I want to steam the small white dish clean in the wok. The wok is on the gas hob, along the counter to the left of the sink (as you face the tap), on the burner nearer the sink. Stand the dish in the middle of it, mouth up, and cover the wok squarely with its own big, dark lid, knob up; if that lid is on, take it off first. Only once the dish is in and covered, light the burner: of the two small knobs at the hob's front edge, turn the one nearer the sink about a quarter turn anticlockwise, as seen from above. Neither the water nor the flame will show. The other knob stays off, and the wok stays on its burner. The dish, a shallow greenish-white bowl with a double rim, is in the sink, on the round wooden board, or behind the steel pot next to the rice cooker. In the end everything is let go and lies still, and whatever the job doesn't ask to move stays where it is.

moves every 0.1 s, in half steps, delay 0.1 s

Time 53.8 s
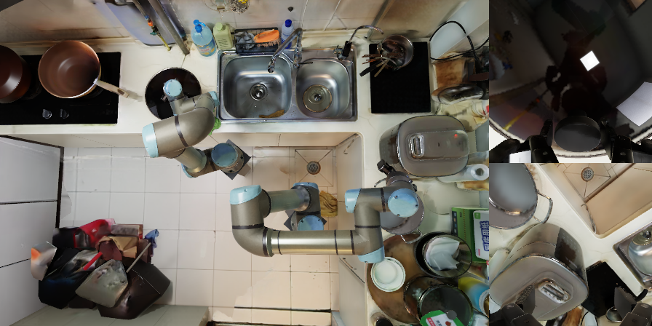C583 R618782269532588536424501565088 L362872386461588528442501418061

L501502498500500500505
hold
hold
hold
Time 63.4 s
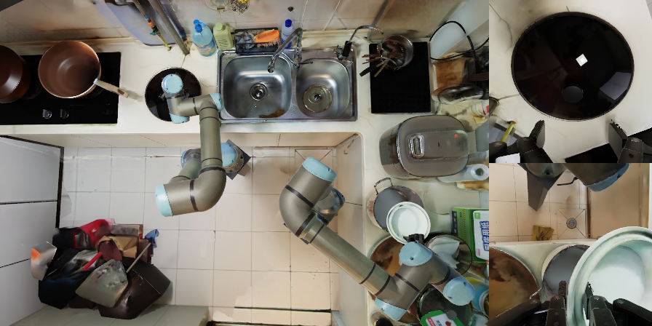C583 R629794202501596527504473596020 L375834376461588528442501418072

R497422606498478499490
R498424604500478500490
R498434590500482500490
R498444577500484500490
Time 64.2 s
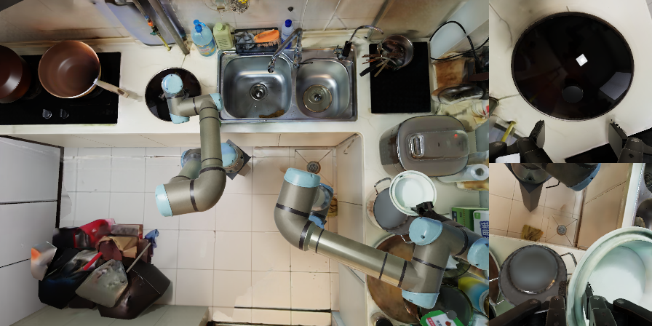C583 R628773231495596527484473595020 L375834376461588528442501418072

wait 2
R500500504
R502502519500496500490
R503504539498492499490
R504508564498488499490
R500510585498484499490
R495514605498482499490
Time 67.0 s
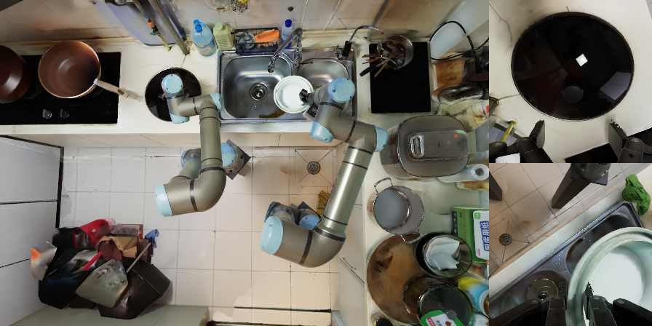C583 R536791336478596515422473556020 L375834376461588528442501418072

hold
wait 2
L512496508498504499500
L545484531498514495500
L596466563496530489500
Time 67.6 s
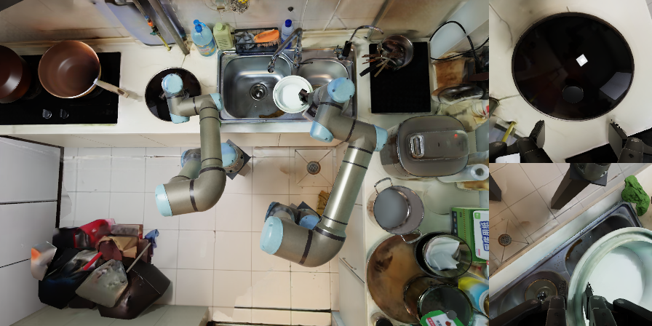C583 R536791336478596515422473556020 L376833377462588528441501419072

L652448589493544483500
L703432594490556479500
L749414579487566478500
L780402547483574476500
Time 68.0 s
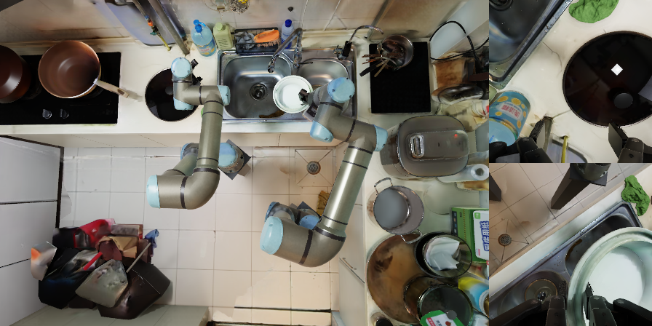C583 R536791336478596515422473556020 L405824391481593532421505439072

L797388504480578477500
L690426490487550485500
L686424458485552486500
L694412424481558484500
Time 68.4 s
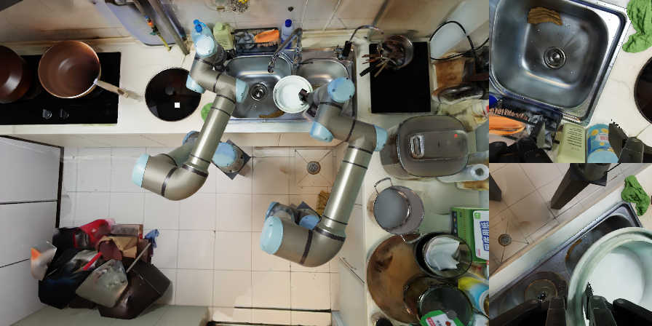C583 R536791336478596515422473556020 L450807393505597526404512475072

L674418432484550488500
L646424412483546489500
L637418390482548491500
L665392347478564487500
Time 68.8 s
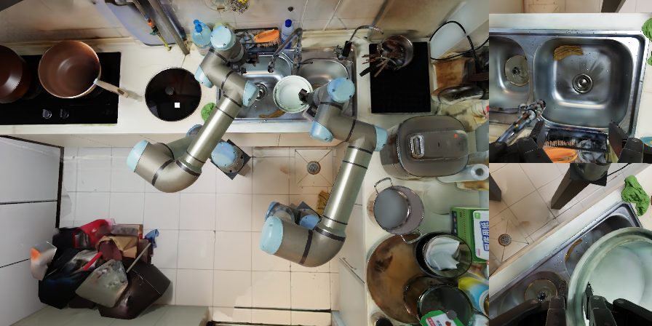C583 R536791336478596515422473556020 L480792379519598511402518504072

L617412359480552490500
L577430386483538494500
L543456427490524497500
L518480469496510498500
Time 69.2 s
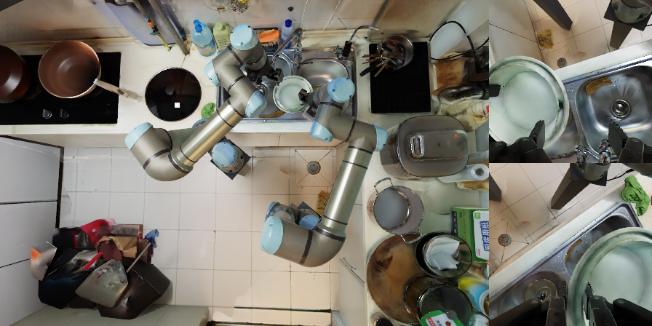C583 R536791336478596515422473556020 L501777356525597493409526531072

L505498494
hold
hold
hold
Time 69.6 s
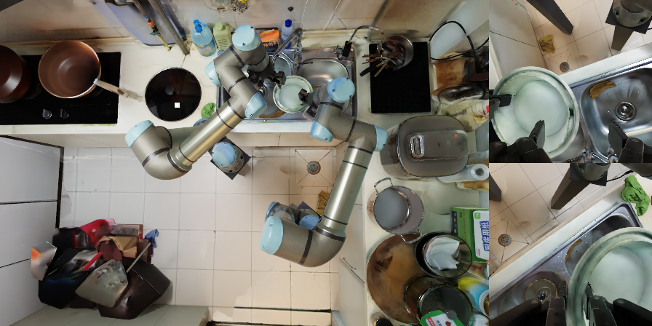C583 R536791336478596515422473556020 L502775353525596491410527533072

hold
L511534501
L531600500
L535628497
L521584497
L504524500
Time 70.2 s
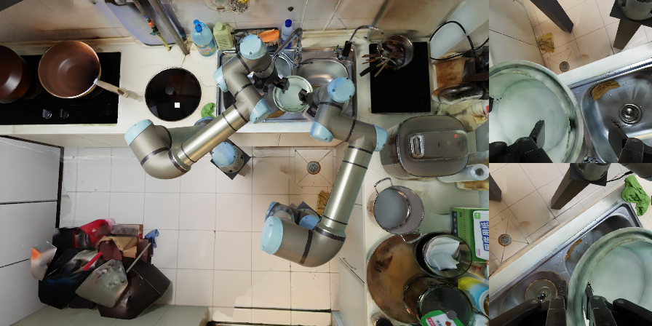C583 R536791336478596515422473556020 L506791353525596491410527533072

hold
hold
hold
L500500500499500502460
L500500500499500502460
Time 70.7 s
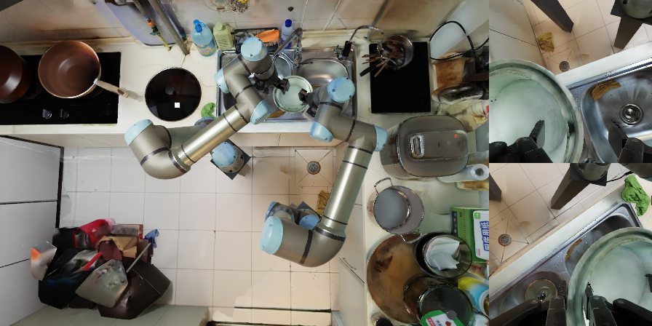C583 R536791336478596515422473556020 L507792353525596491410527533071

L500500500500500500460
L500500500500500500460
L500500500500500500460
L500500500500500500471
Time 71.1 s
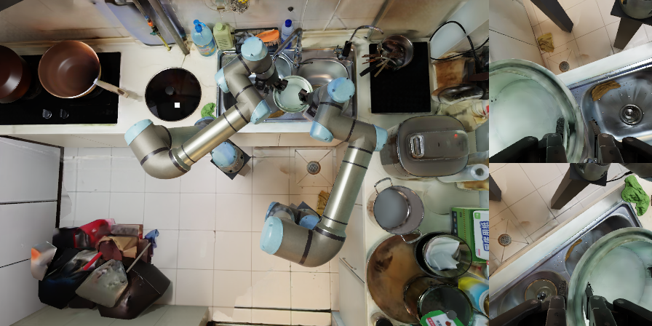C583 R536791336478596515422473556020 L507792353525596491410527533025

L499502502500500500479
L499502502500500500479
L497502501499500502479
hold
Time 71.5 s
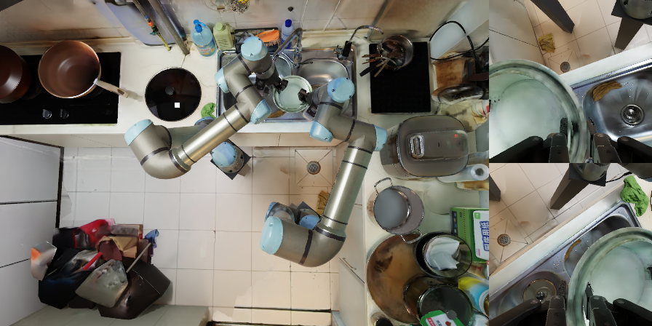C583 R535791336478596515422473556020 L507792353526596490410527534021

hold
hold
hold
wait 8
R503502499501500498524
